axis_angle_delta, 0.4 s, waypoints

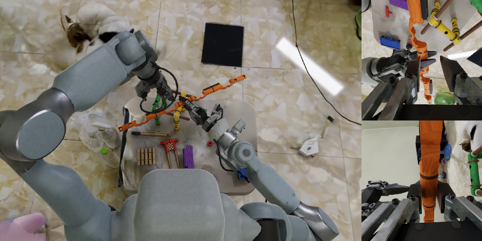R 451 -14 302, 71 70 1, 0 1 -100, 20. L 443 19 343, -4 -39 -92, 93 33 -17, 29. Camera -4 -2 1285, 35 -1 -94, -1 -100 0

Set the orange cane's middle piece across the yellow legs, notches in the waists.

right position: -0.8 -6.9 -9.2; rotation: -0.03 0.00 1.00 24.1; gripper: 0.8
left position: 0.2 0.2 0.2; rotation: -0.31 -0.28 0.91 0.3; gripper: 3.0
